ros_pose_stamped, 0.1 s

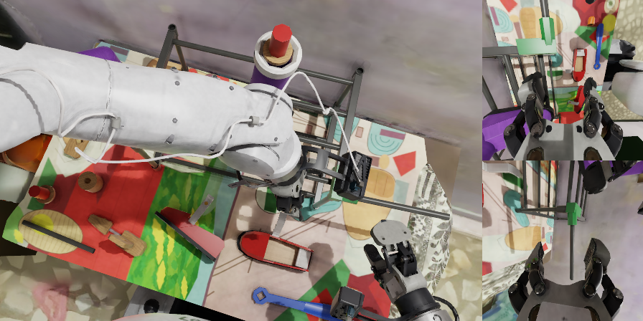R 316 -224 249, 73 54 -41, 43 11 90, 84. L 347 -81 258, -9 -42 -90, -99 -1 10, 73. Camera 221 -5 960, 21 7 -98, 30 -95 0
right_pose: {position: {x: 0.3158, y: -0.2241, z: 0.2492}, orientation: {x: 0.440, y: 0.716, z: 0.503, w: 0.202}}
right_gripper: {position: 0.0835}
left_pose: {position: {x: 0.3471, y: -0.0809, z: 0.2585}, orientation: {x: 0.701, y: -0.678, z: 0.119, w: 0.186}}
left_gripper: {position: 0.0726}

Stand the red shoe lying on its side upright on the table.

right_pose: {position: {x: 0.3155, y: -0.2170, z: 0.2470}, orientation: {x: 0.444, y: 0.717, z: 0.510, w: 0.169}}
right_gripper: {position: 0.0839}
left_pose: {position: {x: 0.3272, y: -0.0643, z: 0.2528}, orientation: {x: 0.699, y: -0.684, z: 0.097, w: 0.186}}
left_gripper: {position: 0.0719}
